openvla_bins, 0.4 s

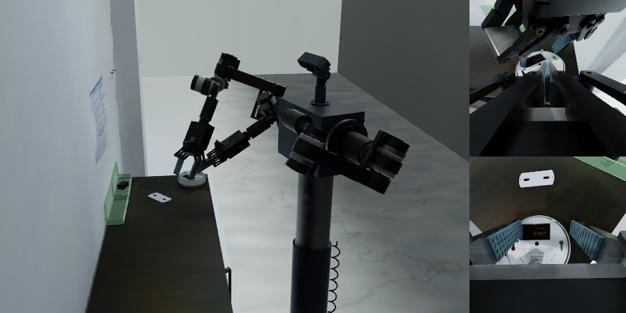R -188 69 2012, -34 93 -16, -72 -14 68, 75. L -131 45 2037, -82 57 0, -23 -33 91, 0. Base. Head 0 40. Camera 793, 0 -94 -34

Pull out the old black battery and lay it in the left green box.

127 130 127 127 128 128 233 128 128 128 128 128 128 0 128 128 128 128 128
